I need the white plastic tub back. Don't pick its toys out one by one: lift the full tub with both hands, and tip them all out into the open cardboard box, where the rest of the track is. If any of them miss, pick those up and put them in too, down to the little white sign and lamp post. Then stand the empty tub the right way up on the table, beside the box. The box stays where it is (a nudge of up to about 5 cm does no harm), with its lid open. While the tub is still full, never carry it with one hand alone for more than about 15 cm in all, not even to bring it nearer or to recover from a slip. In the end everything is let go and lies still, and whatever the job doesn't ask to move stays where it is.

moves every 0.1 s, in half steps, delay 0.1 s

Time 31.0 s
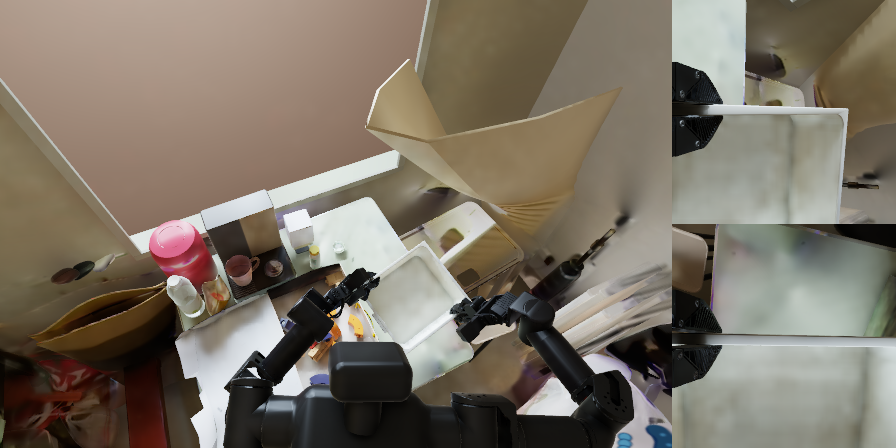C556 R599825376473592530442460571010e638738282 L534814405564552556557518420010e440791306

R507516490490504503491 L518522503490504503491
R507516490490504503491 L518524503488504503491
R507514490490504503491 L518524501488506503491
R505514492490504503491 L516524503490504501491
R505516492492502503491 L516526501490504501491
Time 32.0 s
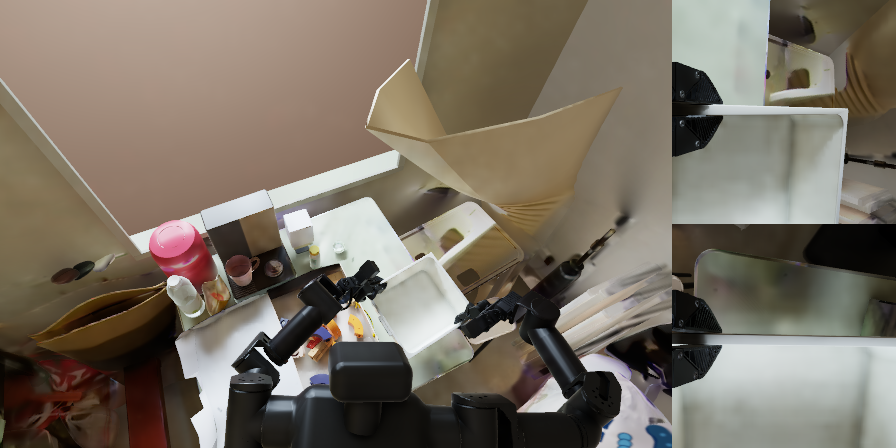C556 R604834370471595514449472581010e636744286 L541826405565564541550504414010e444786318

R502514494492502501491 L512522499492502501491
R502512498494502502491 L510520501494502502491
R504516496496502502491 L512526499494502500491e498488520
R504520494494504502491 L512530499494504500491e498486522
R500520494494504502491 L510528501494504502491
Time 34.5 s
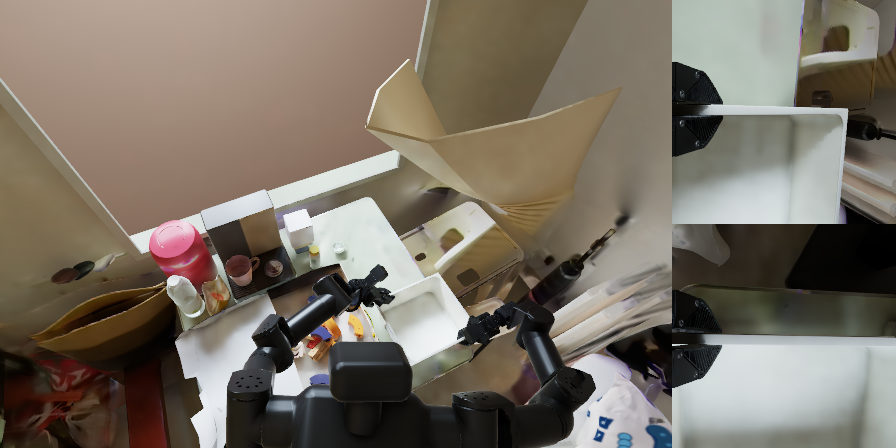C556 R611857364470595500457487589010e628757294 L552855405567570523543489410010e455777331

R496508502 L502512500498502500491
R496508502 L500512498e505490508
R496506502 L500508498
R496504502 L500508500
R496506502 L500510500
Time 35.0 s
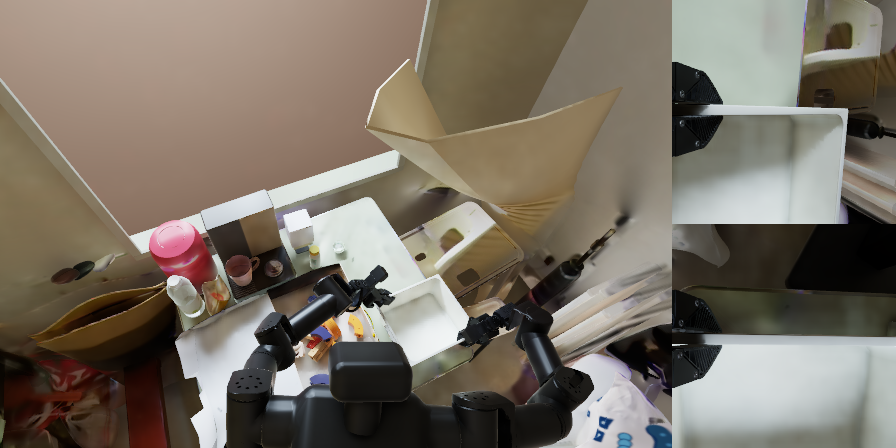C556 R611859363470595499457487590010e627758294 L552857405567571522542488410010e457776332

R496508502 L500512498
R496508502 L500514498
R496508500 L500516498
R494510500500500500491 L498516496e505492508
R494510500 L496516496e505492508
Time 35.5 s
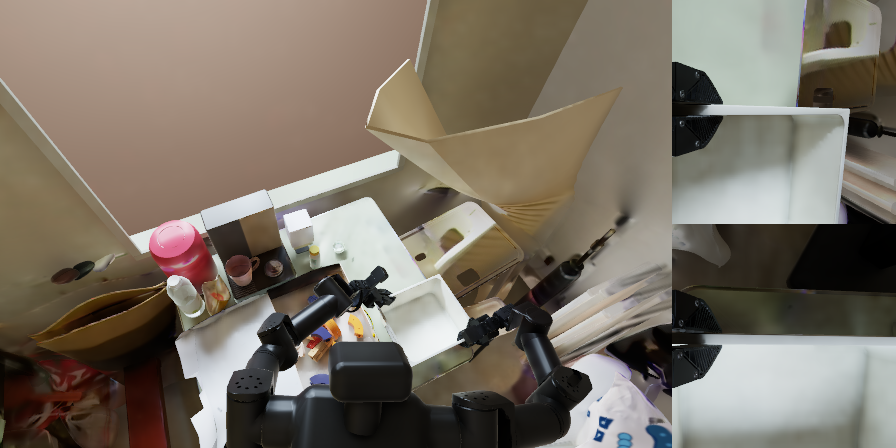C556 R612860363471596500458487590010e627759295 L553858405568570522542488410010e458776332

R490506501 L494514500
R490502501 L494512500
R492502501 L496510498
R492500501 L494510498
R492500501 L494508498
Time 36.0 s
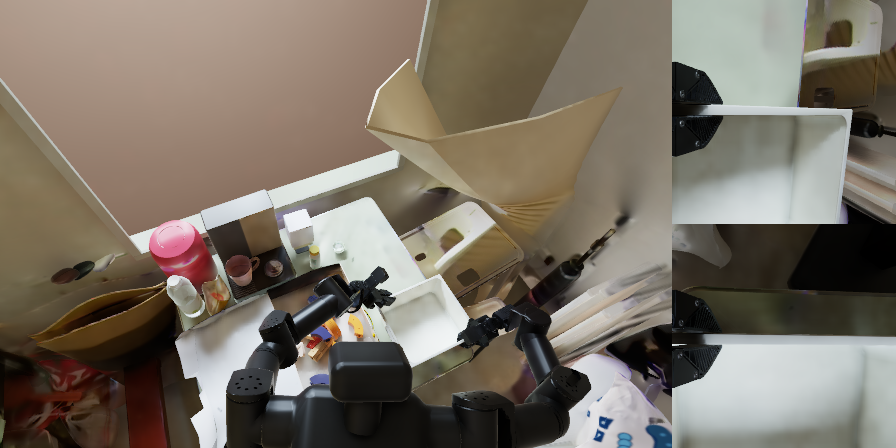C556 R612861363471596500458488590010e626759295 L553859405568570522541488410010e459775333

R492500501 L494508498
R492500501 L494510498
R492500501 L494510498
R492500501 L496508498
R494500502 L496506498
R494500502500500502536 L496506498498502500536
R494500502500500502536 L496506498498502500536
R502500502500502500531 L498504498500500500530
R510498503500502498514 L498502500500500500512
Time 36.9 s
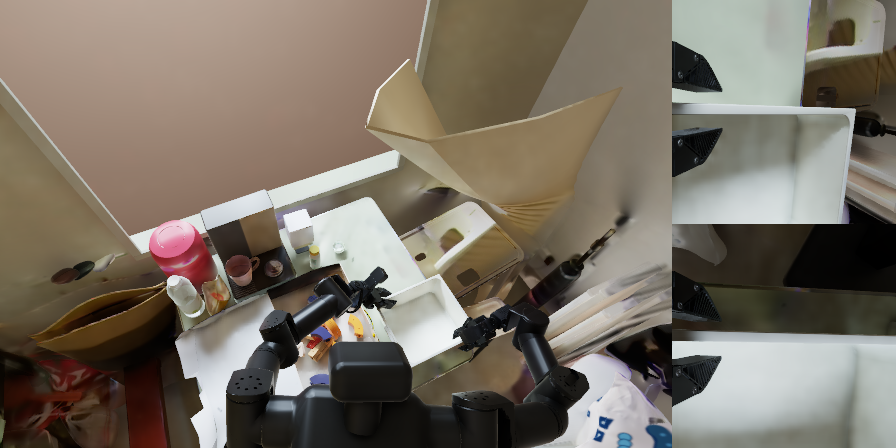C556 R609862363469595499457487589036e626760295 L553860405568570522541488410038e459775333

R510498503 L498502498
R506500502 L496502500
R504500500
hold
R504476500500500500506 L494478500500500500506
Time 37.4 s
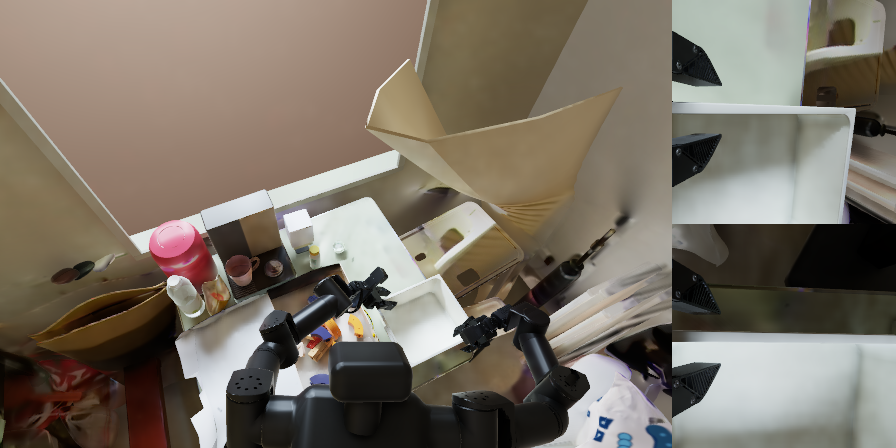C556 R610862363470595500457487590045e627759295 L553860405568570521541488410045e458775333

R506452500500500500506 L488454497500500500506
R510432501 L484430499
R508424499 L480420498
R508428499 L480422500
R508436499 L482430501
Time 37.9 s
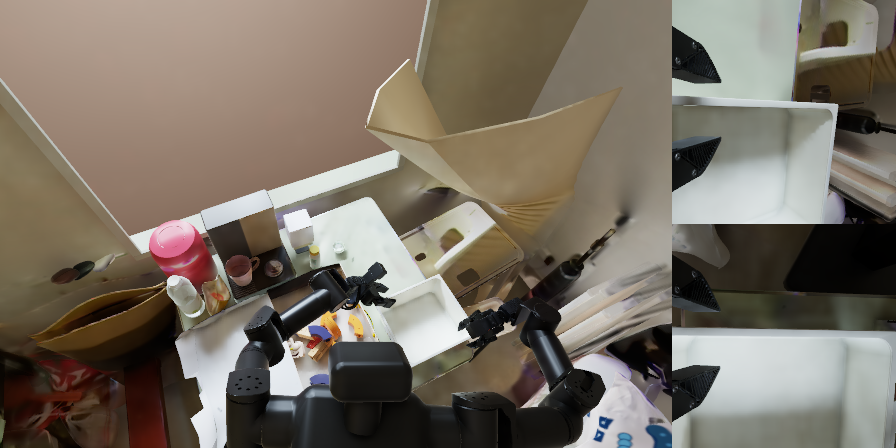C556 R611847364470595500458487590050e631752291 L549847403568571521541487410050e448774334

R506450496 L486444501
R506458498 L490452503
R502478498 L494472504e483486509
R500494500 L498488504e491490507
hold
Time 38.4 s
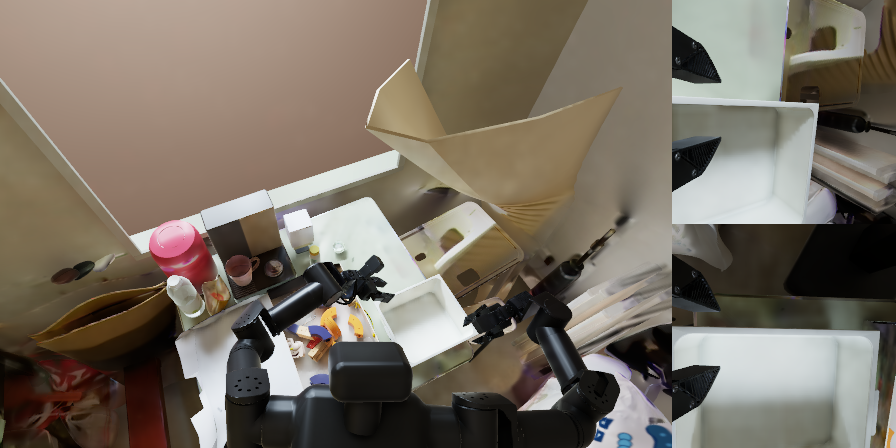C556 R613837364470595500458487590050e635746288 L547837403568570521541487410050e442771336

hold
hold
hold
hold
hold
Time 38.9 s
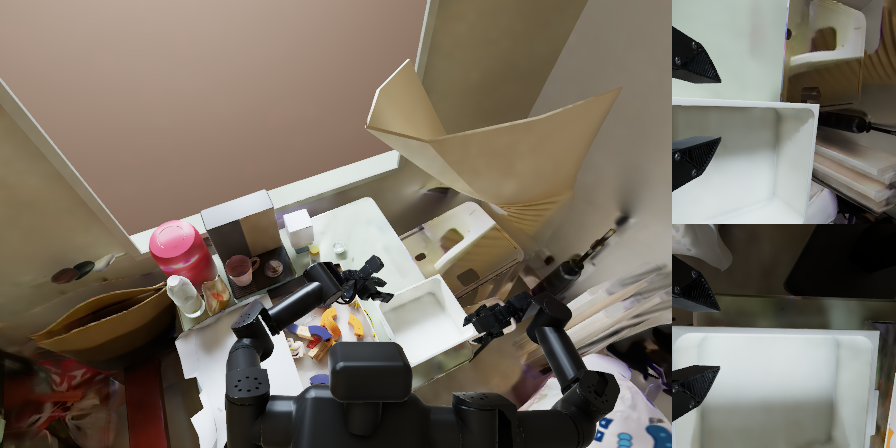C556 R613837364470595500458487590050e635746288 L547837403568570521541488410050e441771336

hold
hold
hold
hold
hold
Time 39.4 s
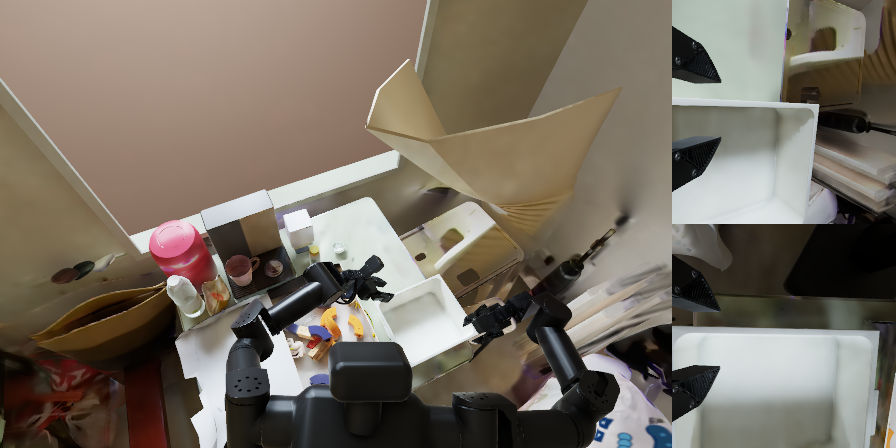C556 R613837364470595500458487590050e635746288 L547836403568570521541488410050e441771336

hold
hold
hold
hold
hold
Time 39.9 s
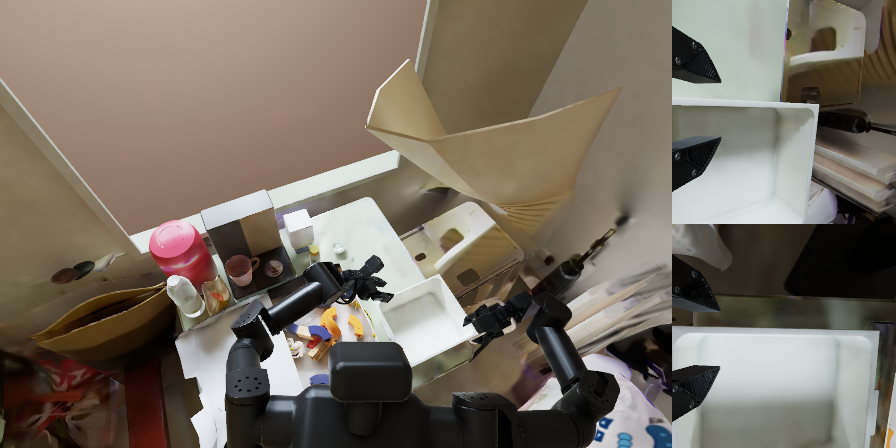C556 R613837364470595500458487590050e635746288 L547836403568570521541488410050e441771336

done
